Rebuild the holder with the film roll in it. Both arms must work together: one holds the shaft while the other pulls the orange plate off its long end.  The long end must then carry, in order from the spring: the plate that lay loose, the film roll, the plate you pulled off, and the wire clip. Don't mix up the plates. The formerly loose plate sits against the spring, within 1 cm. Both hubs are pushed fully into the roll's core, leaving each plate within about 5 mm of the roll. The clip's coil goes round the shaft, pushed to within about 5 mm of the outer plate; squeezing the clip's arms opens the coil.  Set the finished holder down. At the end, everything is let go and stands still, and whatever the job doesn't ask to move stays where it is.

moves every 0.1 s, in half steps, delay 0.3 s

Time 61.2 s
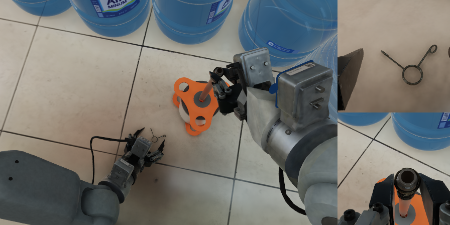C579 R527608292475572564593500536022e608530181 L492686268539568563586499449075e409573255

R497500499 L510506507504498498500
R497502499 L517514512507496497500
L515518513507496497500
R500504500e502480514 L506518513e499522470
R500504500e501476517 L501516508e489518470
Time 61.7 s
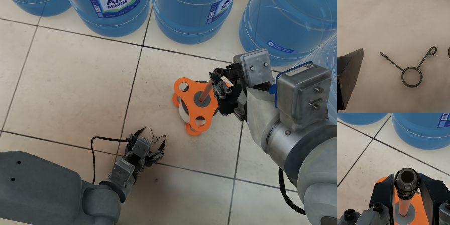C579 R527608292475572564593500536022e608530181 L494687268539566564586499449075e409574254

R502504499 L497514503
R502506499 L498512501
R500506500 L503512501
R500506500 L500508500e493510479
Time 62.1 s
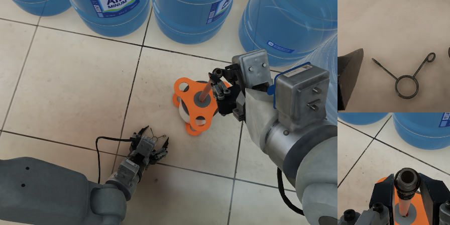C579 R527609292475572564593500536022e608527183 L495690270539564566587499450075e410578249

R500508500e499488512 Le486510480
R501512497e499488513 L496502500
R502512499
R500508500
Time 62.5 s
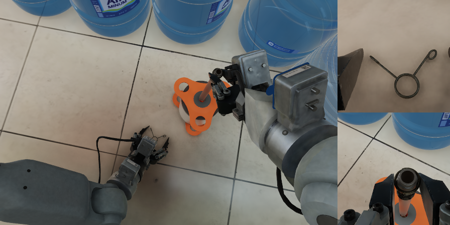C579 R527609292475572564593500536022e608527183 L496692270539564566586499450075e410579247

hold
hold
hold
hold
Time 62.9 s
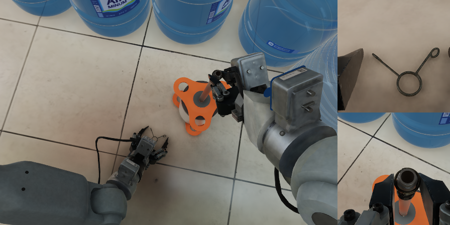C579 R527611292475572564593500536022e608526185 L495692270539564566587499450075e409579246

R497526499 L500500500502500499487
R497550499499500498490 L500500500502500499487
R498570496 L500500500500498500481
R501574497 L500500500500500500487
R503554497 L502500499500500500492e489504485
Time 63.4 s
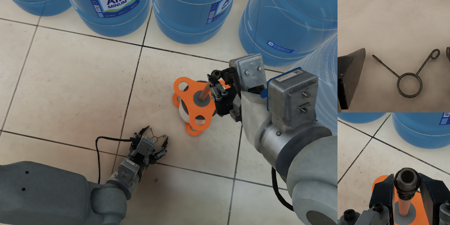C579 R527612292475572565593499536022e608526185 L495692270539564566587499450072e409579246

R503548497 L502498499500500500487e488506483
R500544500 L496500500500498500488
R501550497 L499500503500500500491
R504532498
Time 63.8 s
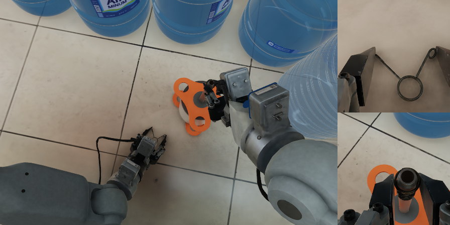C579 R527625292476573564593499536022e605532188 L496692270539564567587499450053e408580244

R502524499 L501500502500500500488
R502522499 L500500500500500500488
R499520498 L500500500500500500491e489504485
R501514497 L500500500500500500490e489504485
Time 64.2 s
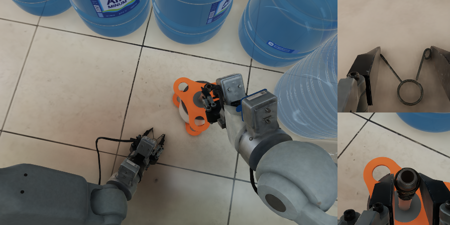C579 R527632292476573564593499536022e604535189 L495692270539564566587499451045e408580244

R499510498 L497500499500498500491
R499510498 L500500500500500500491
R499508498
R499506498
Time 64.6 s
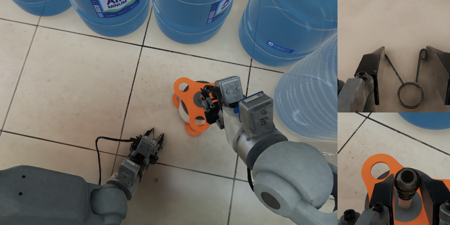C579 R527636292476573564593499536022e603537189 L495692270538564567587499451037e406581242

R499506498
R499508498e498512495
R500510500e498512495 Le491504489
R500512500 Le490504487
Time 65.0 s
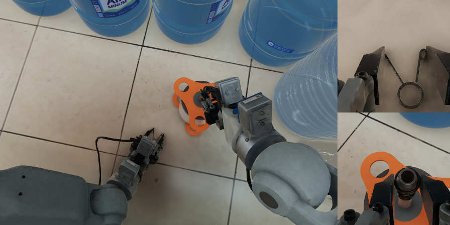C579 R527637292476573564593499536022e603537189 L495692270538564567587499451037e406581242

R502512499
R499508498
R499504498
hold
